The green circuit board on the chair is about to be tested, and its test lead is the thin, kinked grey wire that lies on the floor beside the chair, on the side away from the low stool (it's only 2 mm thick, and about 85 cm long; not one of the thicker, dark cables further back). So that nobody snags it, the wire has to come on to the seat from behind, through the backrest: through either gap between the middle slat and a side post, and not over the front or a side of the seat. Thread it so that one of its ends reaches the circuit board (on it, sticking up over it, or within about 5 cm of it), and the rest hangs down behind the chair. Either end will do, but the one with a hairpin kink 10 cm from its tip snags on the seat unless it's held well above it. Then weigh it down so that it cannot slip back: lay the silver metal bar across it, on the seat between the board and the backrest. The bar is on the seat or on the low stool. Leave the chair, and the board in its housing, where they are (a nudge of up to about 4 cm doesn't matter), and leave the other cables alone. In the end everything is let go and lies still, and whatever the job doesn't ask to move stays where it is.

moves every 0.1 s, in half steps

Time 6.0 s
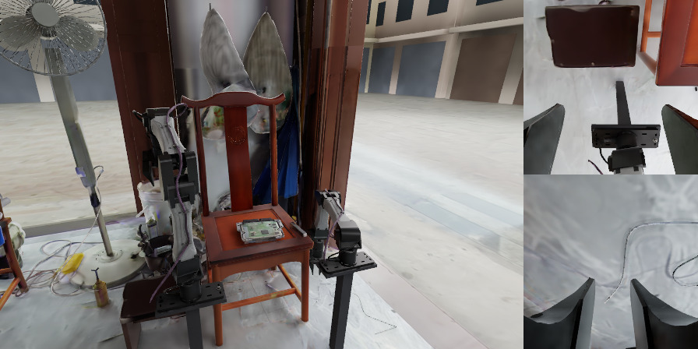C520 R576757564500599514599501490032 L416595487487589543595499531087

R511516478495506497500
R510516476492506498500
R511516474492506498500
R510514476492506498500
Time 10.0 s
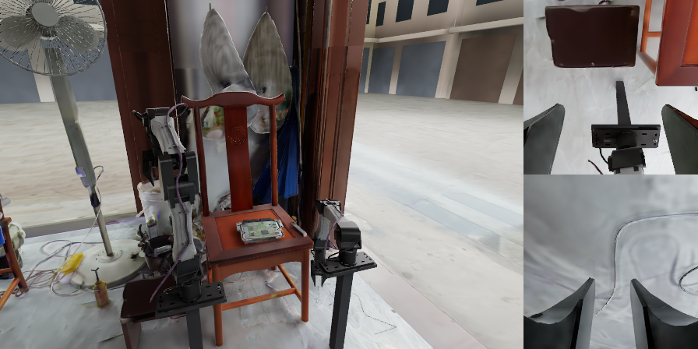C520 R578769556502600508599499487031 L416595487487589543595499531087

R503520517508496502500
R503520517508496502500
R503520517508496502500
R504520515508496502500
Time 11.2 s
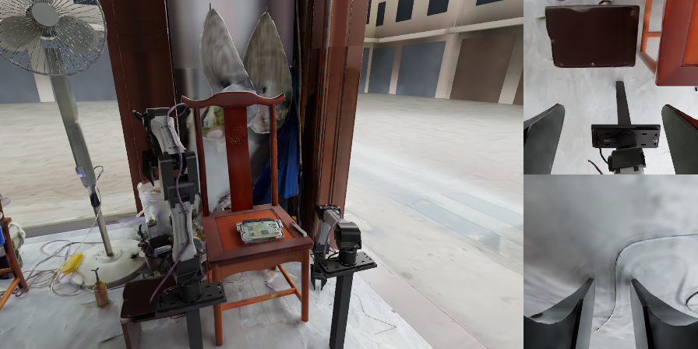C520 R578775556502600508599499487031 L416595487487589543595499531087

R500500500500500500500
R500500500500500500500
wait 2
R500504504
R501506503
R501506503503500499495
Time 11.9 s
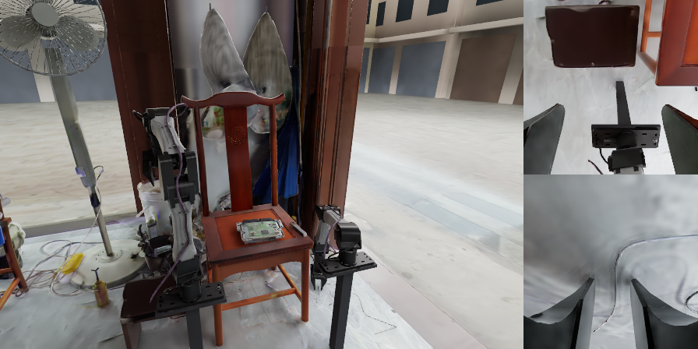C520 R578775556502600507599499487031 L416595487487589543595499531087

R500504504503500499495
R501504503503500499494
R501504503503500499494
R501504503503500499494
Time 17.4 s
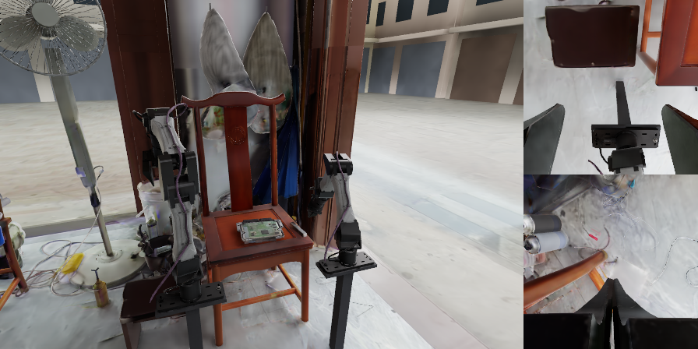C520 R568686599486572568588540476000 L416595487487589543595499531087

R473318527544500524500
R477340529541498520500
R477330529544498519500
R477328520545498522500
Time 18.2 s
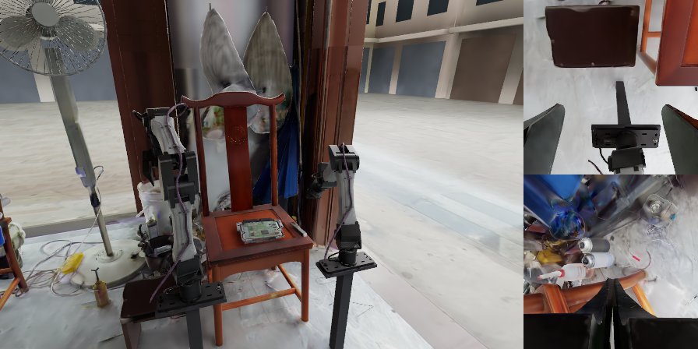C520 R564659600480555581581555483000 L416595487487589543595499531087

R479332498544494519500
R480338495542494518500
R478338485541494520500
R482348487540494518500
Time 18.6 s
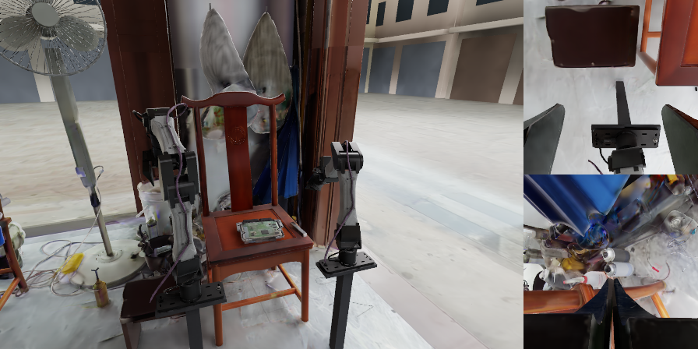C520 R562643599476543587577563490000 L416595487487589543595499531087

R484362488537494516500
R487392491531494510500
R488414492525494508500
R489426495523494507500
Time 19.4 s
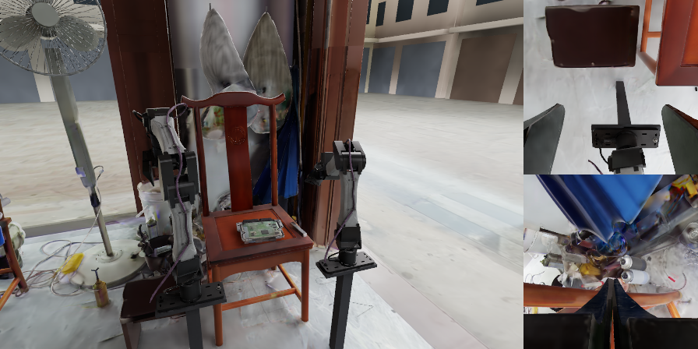C520 R561632598473533590574567498000 L416595487487589543595499531087

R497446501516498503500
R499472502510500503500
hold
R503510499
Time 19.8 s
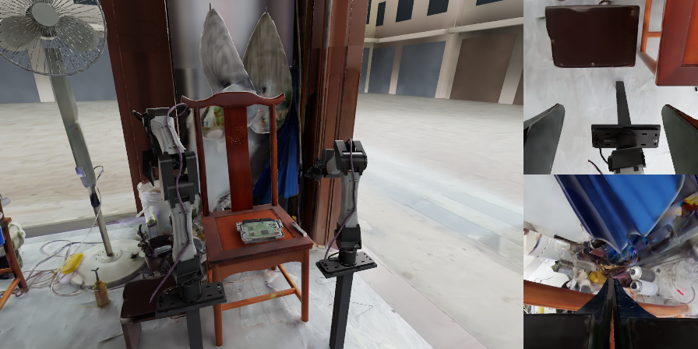C520 R560626598471526592573568503000 L416595487487589543595499531087

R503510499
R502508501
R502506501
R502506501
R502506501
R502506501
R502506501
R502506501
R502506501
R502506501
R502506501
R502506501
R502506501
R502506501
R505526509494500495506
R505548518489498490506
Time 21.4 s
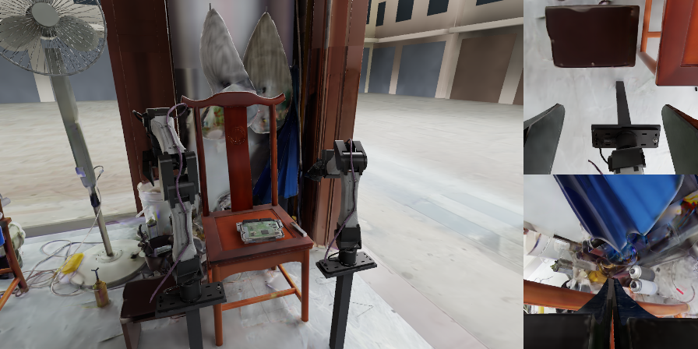C520 R560627598472527592573568503000 L416595487487589543595499531087

R507574528483498485507
R507586535481496480506
R509582536483496476505
R509554527490496480500
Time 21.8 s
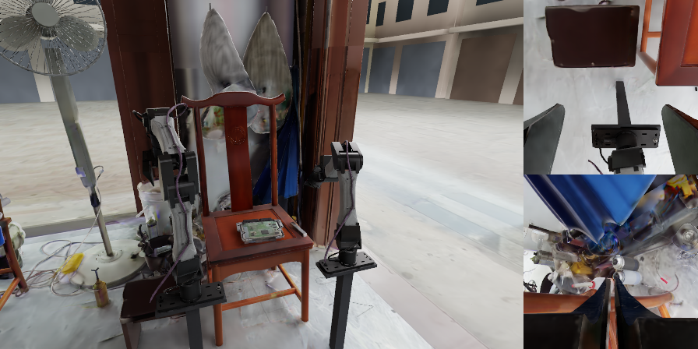C520 R561641602473538588577563497004 L416595487487589543595499531087

R509558522488496479500
R511566523486494478500
R511582528483494476500
R509568518485496481500
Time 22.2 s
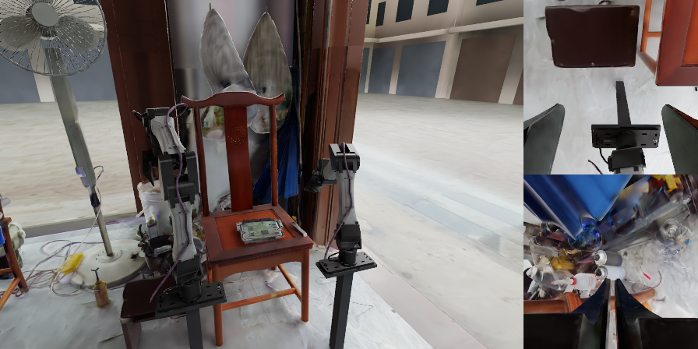C520 R562651605474545586582557495004 L416595487487589543595499531087

R510572512483494480505
R510574512484494479505
R512586517483492476500
R509572509483494480500
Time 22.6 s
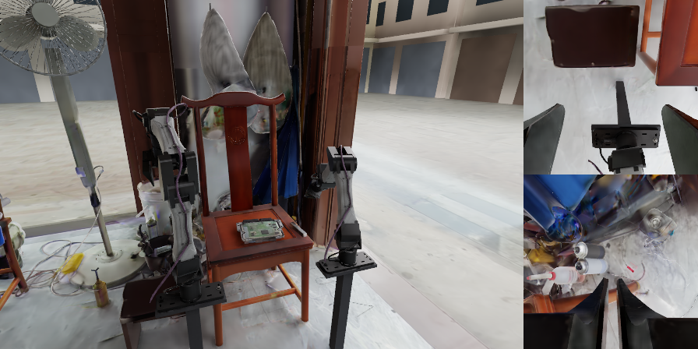C520 R564662607476552582586550493007 L416595487487589543595499531087

R509576504481492480500
R509576504481490480500
R510590507480490477500
R507578499482492482500
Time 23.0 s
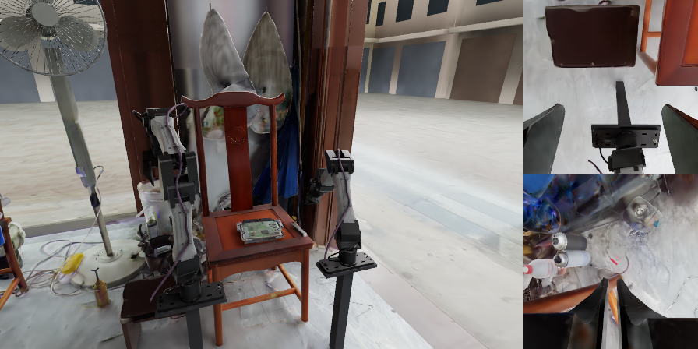C520 R565671608478558578590544493007 L416595487487589543595499531087

R509584491480490481506
R508582493480488481506
R509592495479488479500
R508576493482490482500
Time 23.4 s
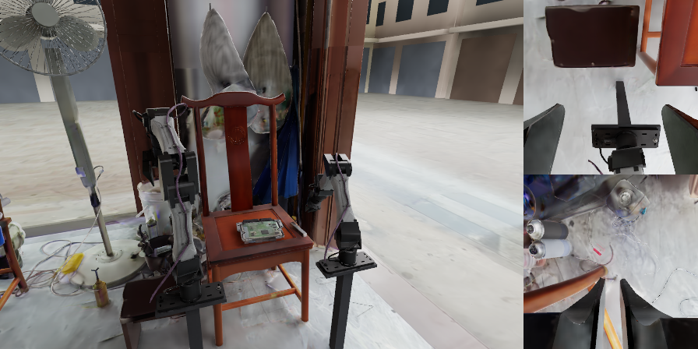C520 R566685608480566572593536493013 L416595487487589543595499531087

R508580484479488483500
R509584482477488482500
R510594485478486481500
R507580481479488483500
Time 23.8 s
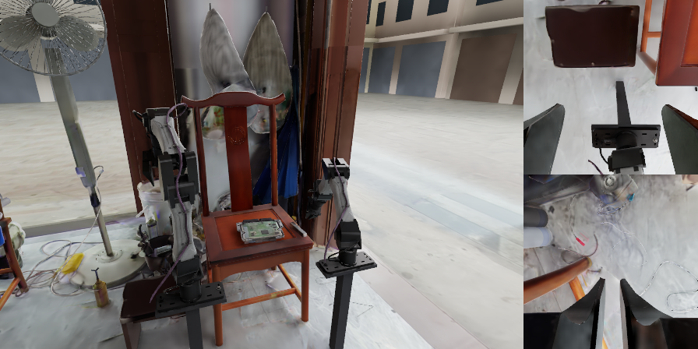C520 R567694607481571567595530494013 L416595487487589543595499531087

R509584473477488484505
R510584471477486482505
R509594473476484481500
R508580470478486485500
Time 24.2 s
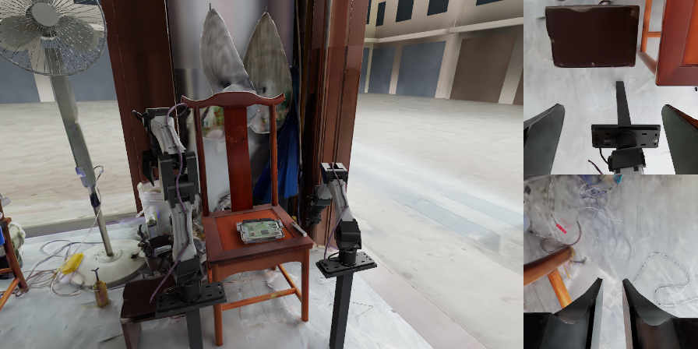C520 R569707604483578560597523497017 L416595487487589543595499531087

R507584463477486484500
R509586460477484484500
R510596461475484483500
R508580461476486486500
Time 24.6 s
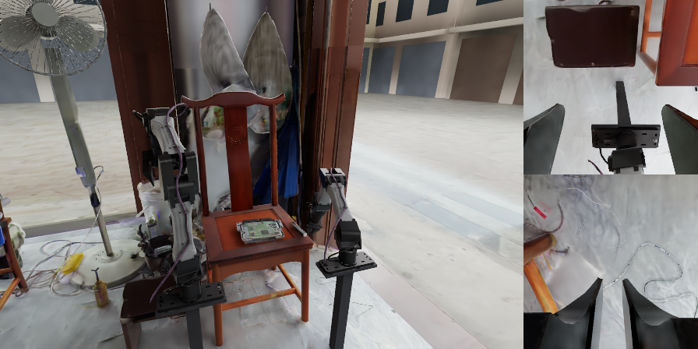C520 R570718601485583554598518500017 L416595487487589543595499531087

R508582453474484485506
R509580451474484485506
R509592449474482485500
R507578450475484488500
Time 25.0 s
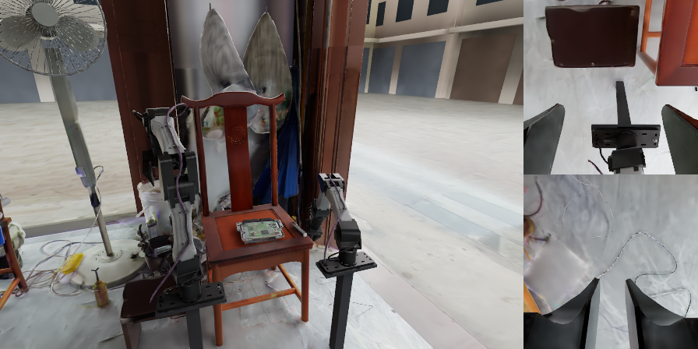C520 R572727598487586548599513504023 L416595487487589543595499531087

R507580441473484487500
R508580439473482487500
R510588438471480486500
R507574441475484488500
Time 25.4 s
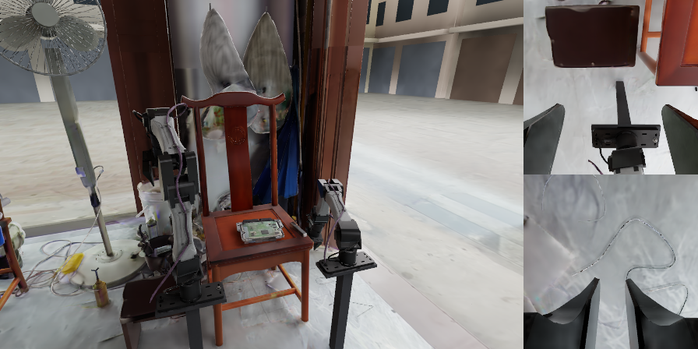C520 R573738592488591540599509510023 L416595487487589543595499531087

R507576430470482488505
R508576428470482488505
R509582427470480488500
R506572429472482489500
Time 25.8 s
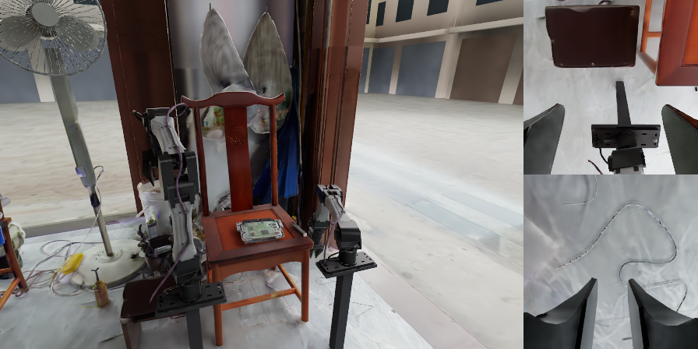C520 R575748587490594534599505515027 L416595487487589543595499531087

R507564427471484490500
R505552436475484492500
R505546445477486493500
R502542445477486493500
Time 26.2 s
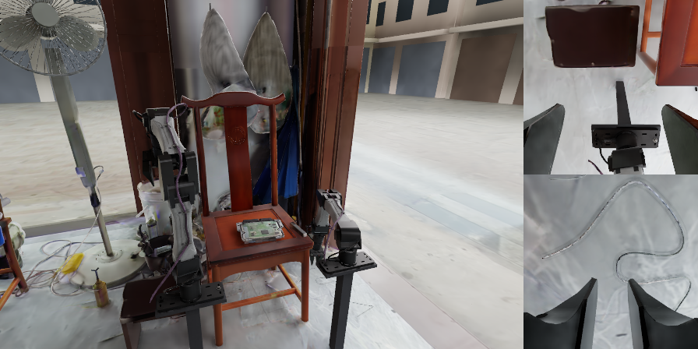C520 R576754582491596528598503519027 L416595487487589543595499531087

R501540447478488494500
R502536445478488494500
R502534445478490494500
R501532447478490494500
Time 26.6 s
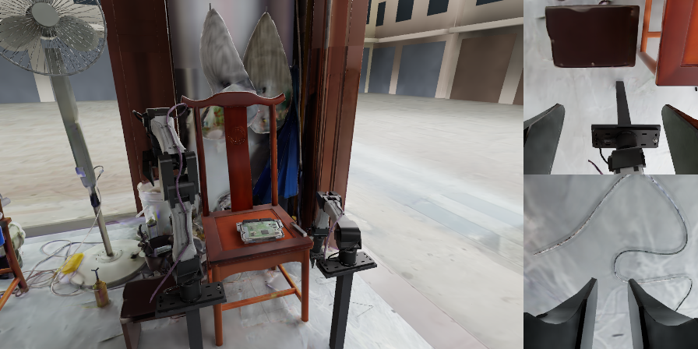C520 R576757580492596526598502521027 L416595487487589543595499531087

R500530449478490494500
R501530447478490496500
R500526449479490497500
R499522453479492497500
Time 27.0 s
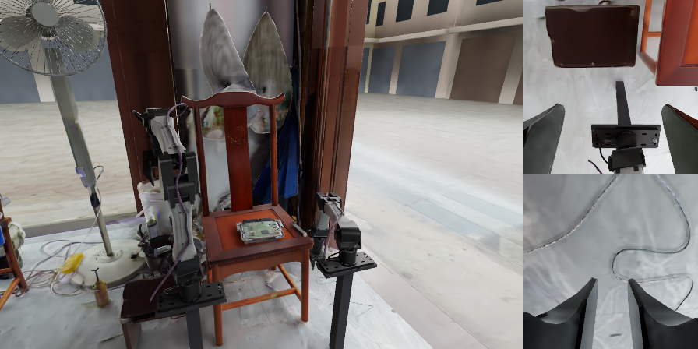C520 R577759578493597524597502523027 L416595487487589543595499531087

R498520454481492497500
R497518456481494497500
R497518456481494497500
R497518456481494497500
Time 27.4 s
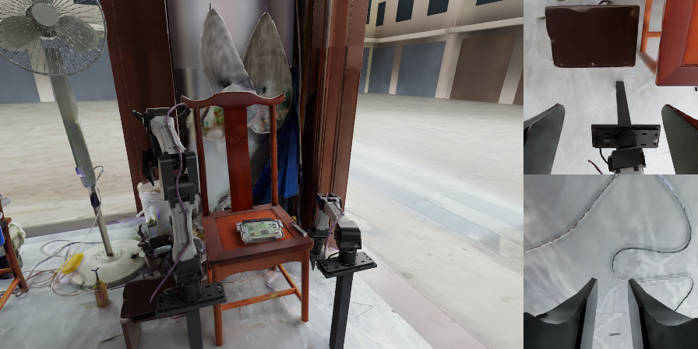C520 R577760578493597523597502523027 L416595487487589543595499531087

R499516457483494498500
R501510465486496497500
R500504478490498497500
R499500488
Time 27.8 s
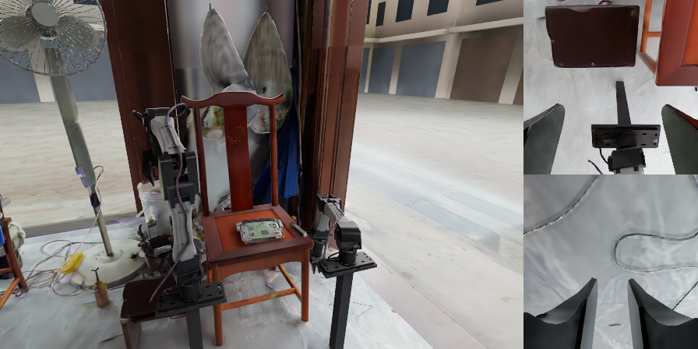C520 R578761573494598517597502525027 L416595487487589543595499531087

hold
hold
R496500503
R496500505
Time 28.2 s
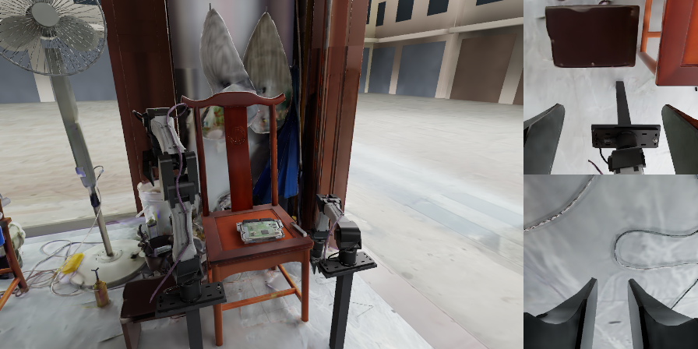C520 R578761572494599516597502525027 L416595487487589543595499531087

R496500505
hold
hold
hold
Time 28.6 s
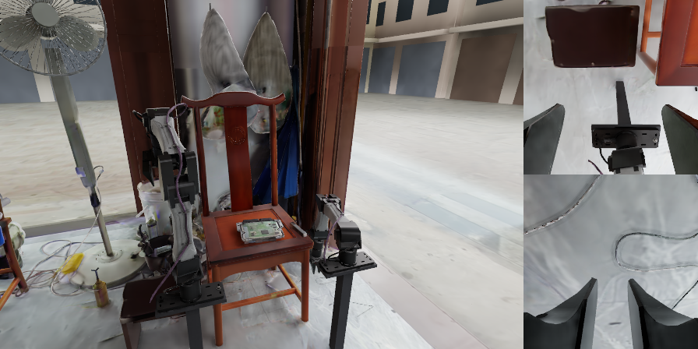C520 R577761573494599516597502525027 L416595487487589543595499531087

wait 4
R501510498499498502500
R502522496497496501500
R501532494496496500500
R502536487494494499500
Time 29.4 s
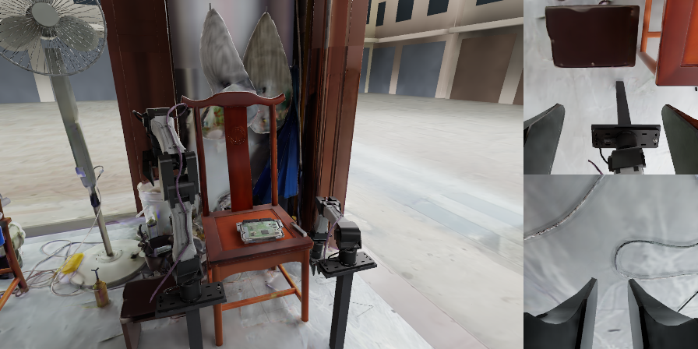C520 R577765573494599516597502526027 L416595487487589543595499531087

R502534487494496499500
R501532489494496499500
R501530494
R500528496
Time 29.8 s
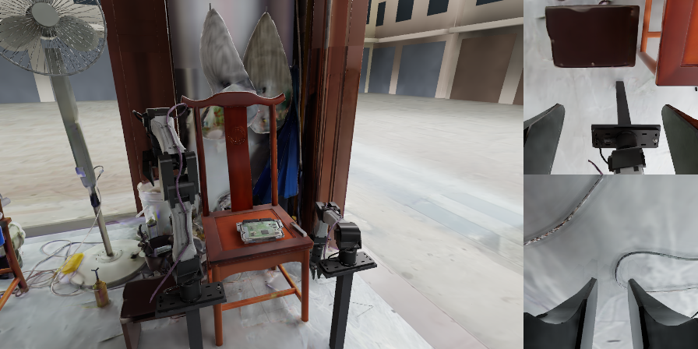C520 R577771572494599514596502526027 L416595487487589543595499531087

R501520494
R501516494
R501514494
R501510498
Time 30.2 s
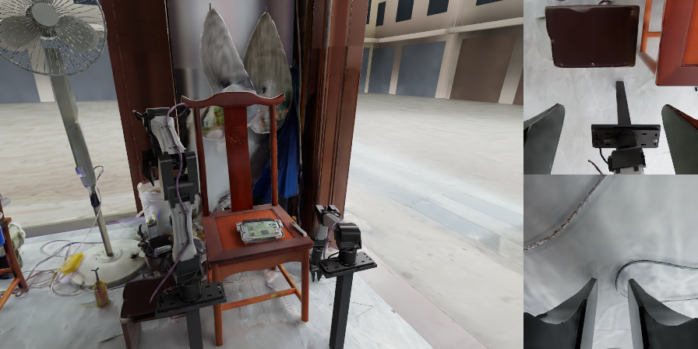C520 R577774572494599514596502526027 L416595487487589543595499531087

R501510498
R500512496
R501510498
R501512498
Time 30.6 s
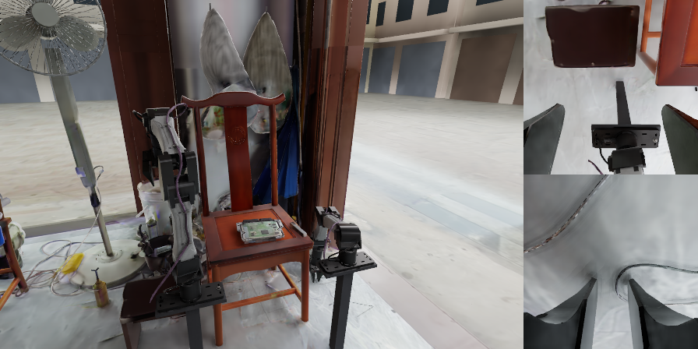C520 R577775572494599512596502526027 L416595487487589543595499531087

R501514498
R499516497
R501516494502496501495
R501514494502498501495
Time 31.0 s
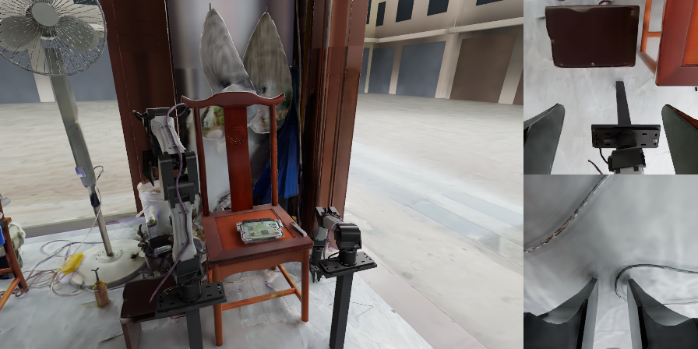C520 R578775572495599511596502527026 L416595487487589543595499531087

R501514494502498501494
R499514493502498501494
R498514495504498502494
R495514493503498504494
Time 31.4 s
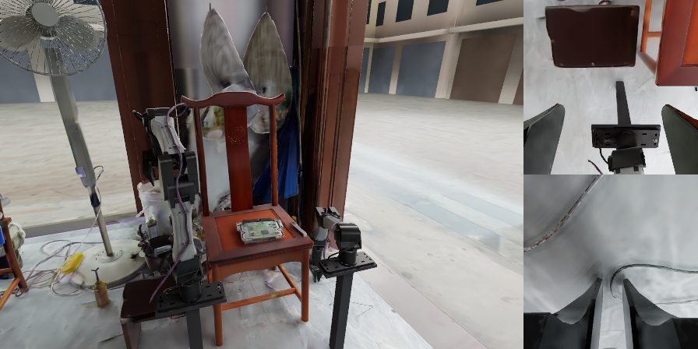C520 R579775572497599511596500527017 L416595487487589543595499531087

R495514493502498505494
R493514492502500505494
R491514491501500507495
R489514490501500507495
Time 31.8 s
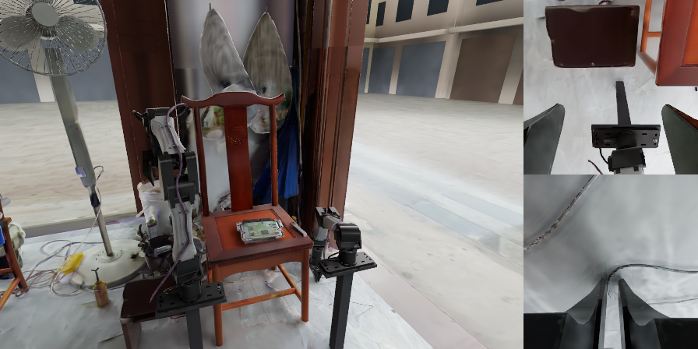C520 R579775572498599512596498528009 L416595487487589543595499531087

R488514492501500507495
R487514489500500509495
R485514490499500511500
R483514489499500511500
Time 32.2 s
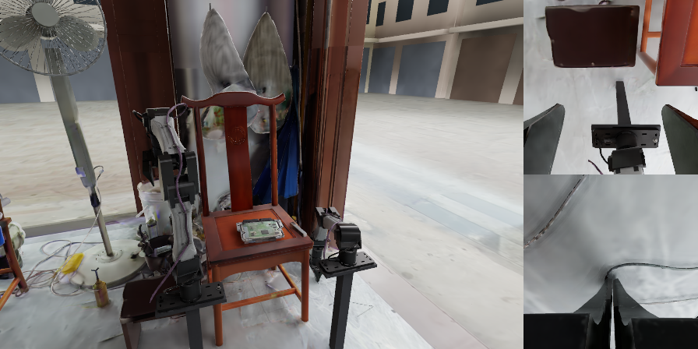C520 R580775573499599512596497528001 L416595487487589543595499531087

R484514488499500511500
R484514488501500512500
R484514488501500512500
R484514488499500511500
R484514488499500511500
R484514488499500511500
R484514488501500512500
R484514488501500512500
R484514488499500511500
R484514488499500511500
R484504488501500512500
R483496489501500512500
R482492487497500510507
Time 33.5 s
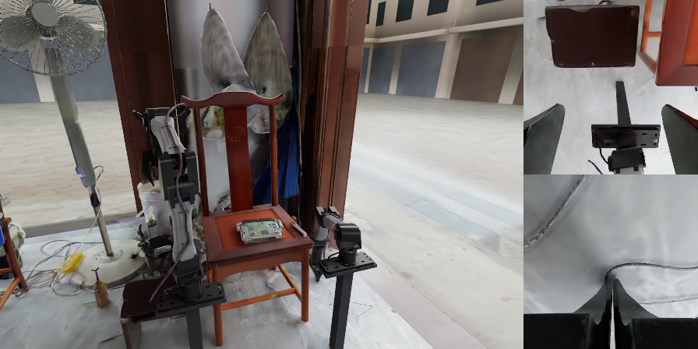C520 R580775573499599513596497528001 L416595487487589543595499531087

R483486489495500511507
R483490489495500511512
R487492491496502509509
R488494492495502506505
